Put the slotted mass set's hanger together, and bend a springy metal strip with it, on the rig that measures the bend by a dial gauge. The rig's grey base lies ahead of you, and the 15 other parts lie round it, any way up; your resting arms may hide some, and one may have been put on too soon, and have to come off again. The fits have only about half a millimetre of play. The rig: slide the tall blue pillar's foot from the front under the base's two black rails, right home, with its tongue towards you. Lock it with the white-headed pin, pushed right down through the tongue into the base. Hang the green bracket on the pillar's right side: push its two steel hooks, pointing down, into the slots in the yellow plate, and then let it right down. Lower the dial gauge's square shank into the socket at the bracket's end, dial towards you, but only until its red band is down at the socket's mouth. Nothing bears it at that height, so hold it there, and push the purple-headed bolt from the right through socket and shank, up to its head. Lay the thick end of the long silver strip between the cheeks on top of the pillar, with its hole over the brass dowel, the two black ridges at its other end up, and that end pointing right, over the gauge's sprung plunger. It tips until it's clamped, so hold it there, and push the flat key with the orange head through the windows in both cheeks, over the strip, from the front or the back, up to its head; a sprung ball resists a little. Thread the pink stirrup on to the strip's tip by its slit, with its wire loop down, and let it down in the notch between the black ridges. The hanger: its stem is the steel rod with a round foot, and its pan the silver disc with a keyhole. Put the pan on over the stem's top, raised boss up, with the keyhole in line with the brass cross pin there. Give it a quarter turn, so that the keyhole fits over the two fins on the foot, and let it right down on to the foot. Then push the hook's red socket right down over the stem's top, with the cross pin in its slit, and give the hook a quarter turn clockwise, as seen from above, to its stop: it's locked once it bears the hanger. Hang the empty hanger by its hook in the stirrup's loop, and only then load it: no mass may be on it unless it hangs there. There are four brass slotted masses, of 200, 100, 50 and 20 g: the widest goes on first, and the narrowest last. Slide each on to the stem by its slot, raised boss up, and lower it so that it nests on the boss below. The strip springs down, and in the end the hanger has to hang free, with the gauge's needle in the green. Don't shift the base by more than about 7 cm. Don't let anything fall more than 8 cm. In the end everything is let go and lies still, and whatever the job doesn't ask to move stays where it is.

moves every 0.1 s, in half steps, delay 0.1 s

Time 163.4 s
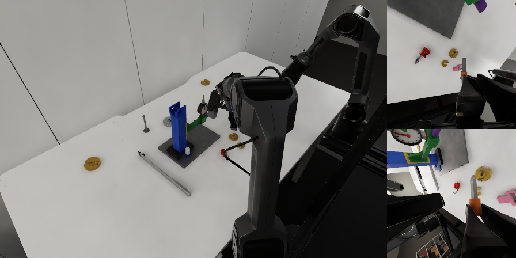C544 R552652406439562450556578529019 L542642407528588539525454585027

R493480487494498508490 L508522506
R495480489494498508490 L508518503
R495480489496498507490 L506514500
R495482489496498507490 L504510499
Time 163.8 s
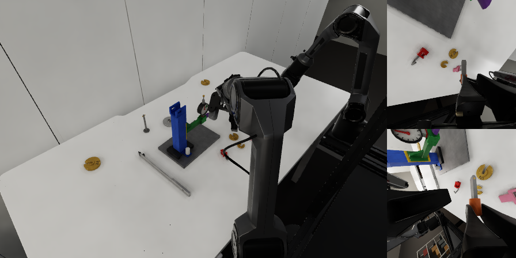C544 R552652405439561450555578529019 L542644408528588539525454585027

R496486493496498507490 L503508497
R497490494 L503508497
R500494497 L503508497
L503508497
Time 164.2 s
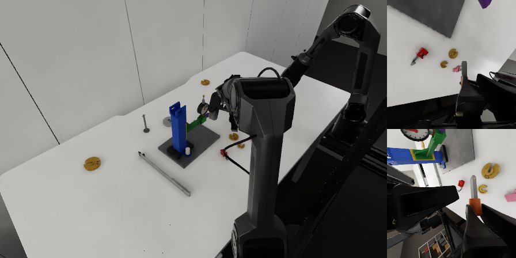C544 R551650404438558448553580528019 L543644409528588539525454585027

L503504497
hold
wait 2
L506514503
L508526506
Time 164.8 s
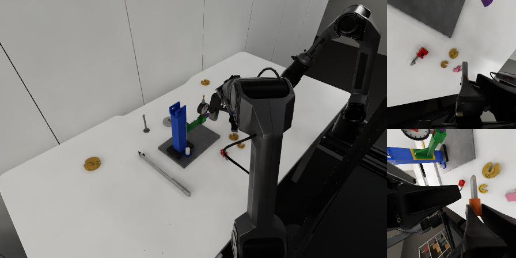C544 R551650404438558448552581528019 L543645408529588538525454585027

L510530507497500500500
L508526509
L505518511
L504512513
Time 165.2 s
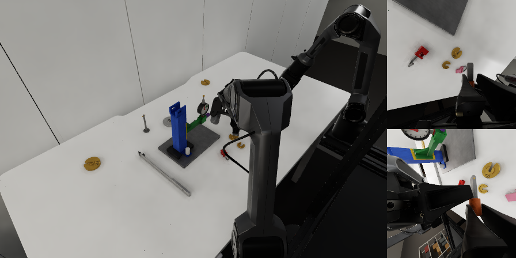C544 R551650404438558448552581528019 L545651409529589536526456586027

L504512513
L503508511
L501506510
L500504508
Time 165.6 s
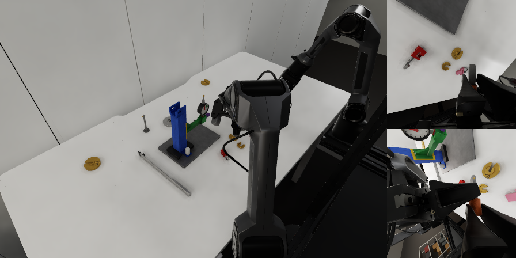C544 R551650404438558448552581528019 L546653410529589536526456586027

L500502508
L498498507
L498498507501498501493
L498496507501498501493
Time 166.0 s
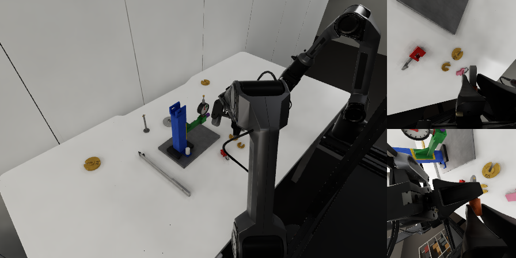C544 R551650404438558448552581528019 L546653410529588536526456586023

L499498504501498501493
L497498503501500501495
L499500501501500501494
hold
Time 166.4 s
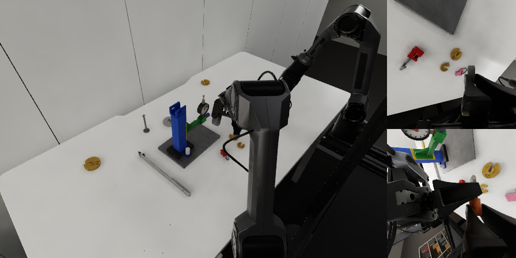C544 R551650404438558448552581528019 L546653411529588537525456586014

L499500501500500500495
L499500499500500500495
L499500499500500500487
L499500501500500500487
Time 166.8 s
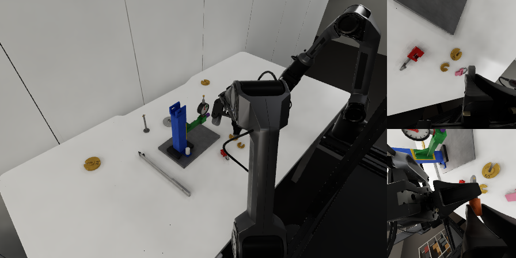C544 R551650404438558448552581528019 L546653411529588537525456586014

L499500501500500500487
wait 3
R500500500500500500504
hold
R500500500500500500508
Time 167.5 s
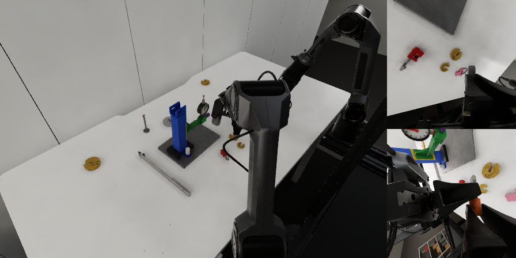C544 R551650404438558448552581528019 L546653411529588537525456586014

R501500501
R501500501500500500514
hold
R503500500500500500496
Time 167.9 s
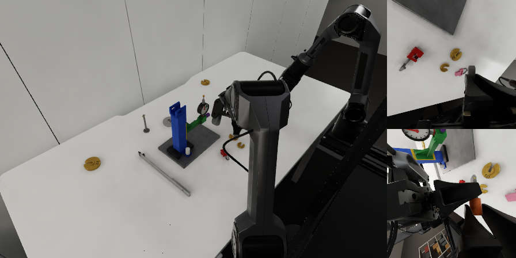C544 R551650404438558448552581527031 L546653411529588537526456586014

R501502501501500499490
R501502501
hold
R501500501500500500506
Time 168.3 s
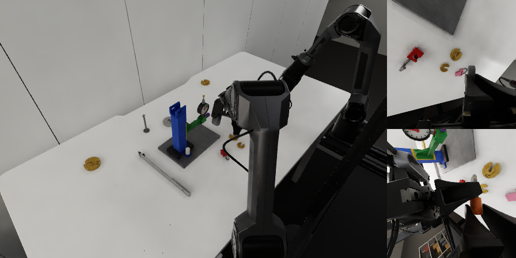C544 R551649404438558448552581527022 L546653411529588537526456586014

R501500501500500500506
R508494509
R515488513
R521482516
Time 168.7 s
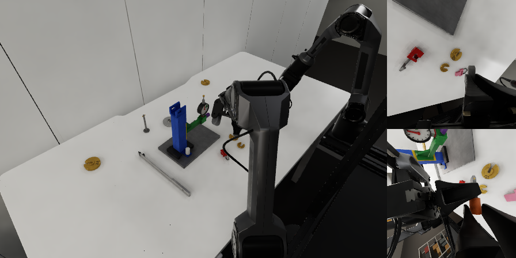C544 R552649406437558449552581528027 L546653411529588537525456586014

R525480515
R525480515
R524480513
R515486507
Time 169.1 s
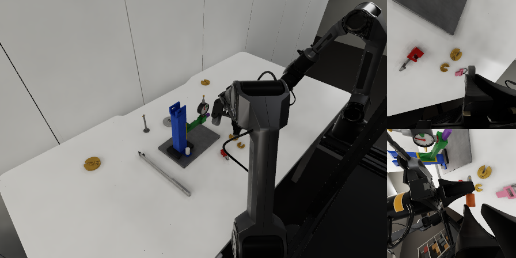C544 R556645409437558448552581528027 L546653411529588537525456586014

R508492503
R504496499
R501498499
hold
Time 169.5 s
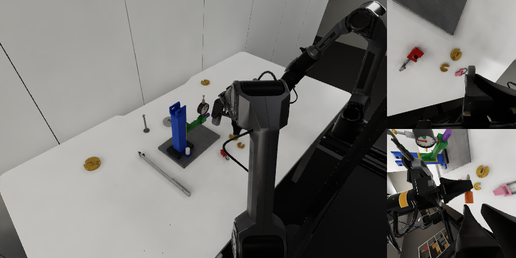C544 R557644409438558448552581528027 L546653411529588537525456586014

hold
R511484509511502497500
R522470517526502498500
R531460526537502495500 L500474497
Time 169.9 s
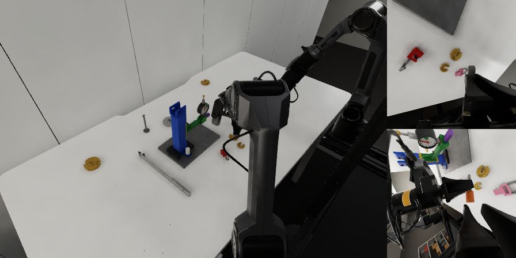C544 R558641410437560451552580532027 L546653411529588537525456586014

R536460532541504494500 L501450496
R535464533541504494500 L481460474496508507490
R531466532538504494500 L461478454493514515490
R525474526531504495500 L456498448491518520490
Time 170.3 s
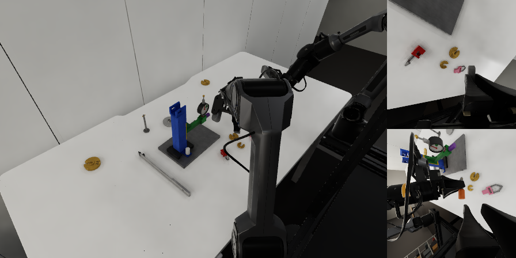C544 R564634414439571466553569549027 L544648408527590535529458586014

R521472527530506496500 L450518440488518522490
R518470530531506498500 L449528435488520522490
R516466531533506499500 L447532434488520522490
R516464534534504501500 L446532433488522522490
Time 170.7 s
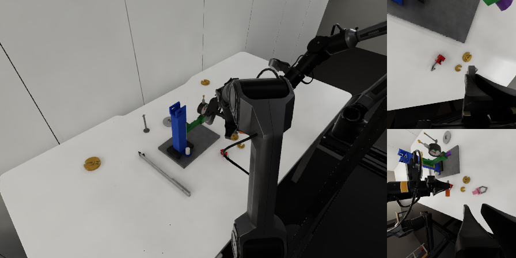C544 R569630417441577477556560557027 L536652398519594527542468585014

R515460536534504501500 L445532434488522522490
R512458536532504502500 L446532435488522522490
R512456536532504502500 L445530437490522524490
R514456534532504502500 L445530437490522524490
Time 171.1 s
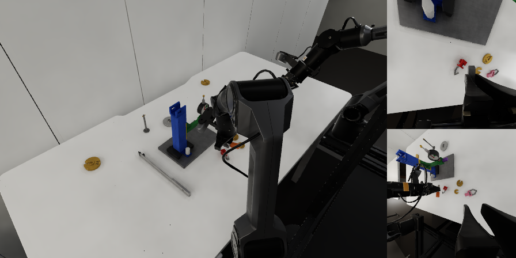C544 R574624420441581491557549566027 L528657387511598517554480582014

R514456531532504502500 L445530440490522524490
R515452533535504502500 L445532440491522522490
R516450534535504502500 L445532440491522522490
R514452531532504502500 L451528447493520521490
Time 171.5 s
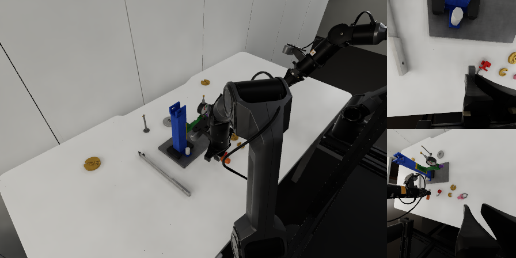C544 R578619425442582506558536573027 L519663376500600509565493576014

R516448531534504503500 L465532464495516515490
R516448531535504502500 L478534480498510510490
R514452529531502503500 L486532491500506506490
R511456526527502502500 L493530493
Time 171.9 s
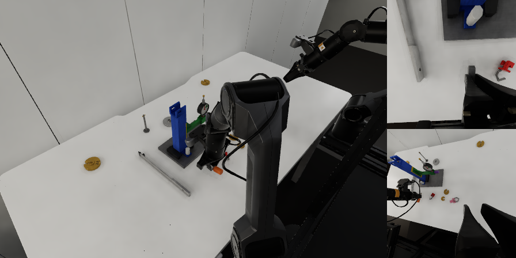C544 R582613428444580521560522577027 L515667371494599508571498571014

R508460523523502503500 L496526493
R505462520521502505500 L499520493
R501464518518502505500 L499518493
R500466517515500505500 L499518493
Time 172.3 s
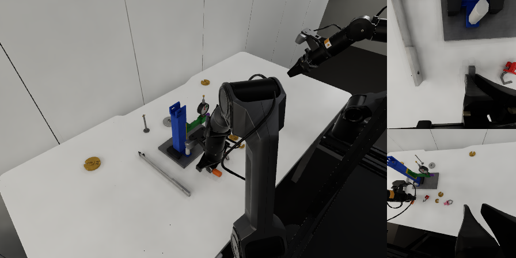C544 R584609431445578529560514578027 L514669371493599508571499570014

R498468516514500506500 L499516493
R496474510511500506500 L499518493
R493478507508500506500 L499522493
R490480507506500506500 L499520493497498500504
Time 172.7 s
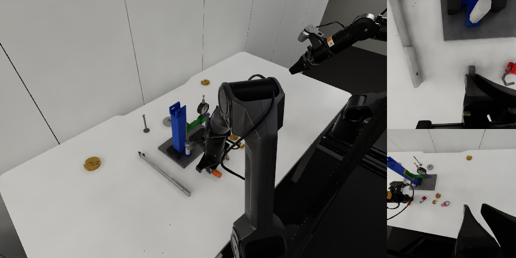C544 R586608432445577532561510579027 L514671371493599508571499570014

R490482507504500507500 L499516493
R489482505504500507500 L499510493497500500507
R489482505504500507500 L499508493
R490484504503500506500 L499508493499500499514
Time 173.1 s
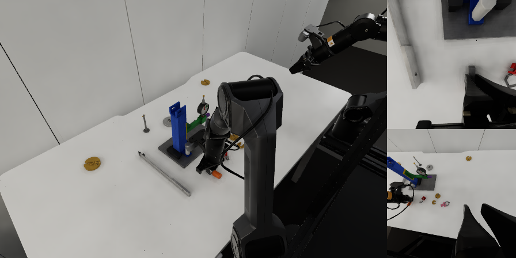C544 R585607432445577533561510579027 L514672371493599508571499570014

R491488505 L499506493
R494492503 L500504494499500499496
R496496501 L501502496499500499489
hold
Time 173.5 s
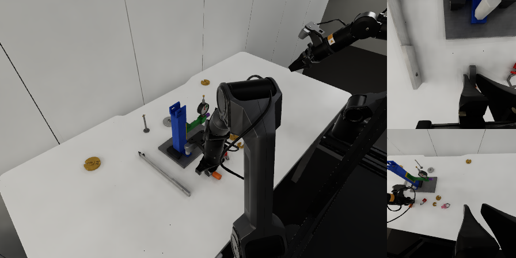C544 R584605433443575534560510579027 L514672371494600508571499570017

hold
L501500499500500500510
L501500499500500500510
L501500499500500500505
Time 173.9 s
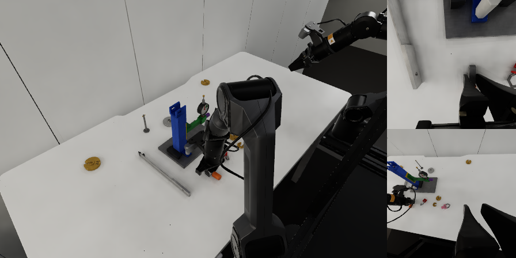C544 R584605433443575534560510579027 L514672370494600507571499570025

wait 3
L504478501
L506456500
L483440477499500499500
L463430455494498497500
